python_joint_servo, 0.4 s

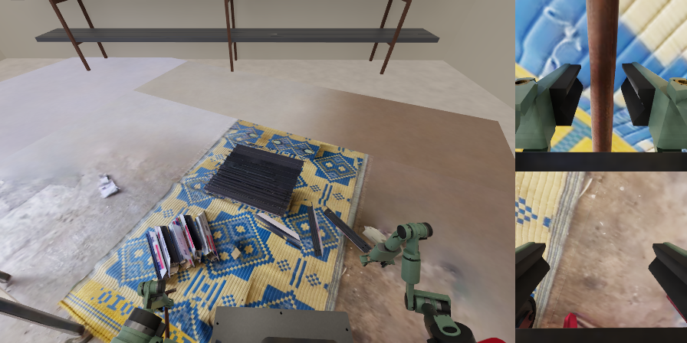R joints 128 -68 -72 -101 27 143 9, 414 -457 309, 1 0 -100, -2 -100 0, 75. L joints 88 93 -113 -94 -7 95 -12, 254 603 22, 0 -1 -100, 34 -94 1, 32. Camera -43 76 1418, 70 3 -72, 4 -100 -1
right.servo_j([2.237, -1.180, -1.248, -1.762, 0.469, 2.497, 0.157])
right.gripper.move(0.075)
left.servo_j([1.541, 1.629, -1.978, -1.633, -0.131, 1.666, -0.201])
left.gripper.move(0.032)

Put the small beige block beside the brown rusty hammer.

left.servo_j([1.539, 1.618, -1.978, -1.699, -0.138, 1.734, -0.208])
left.gripper.move(0.075)
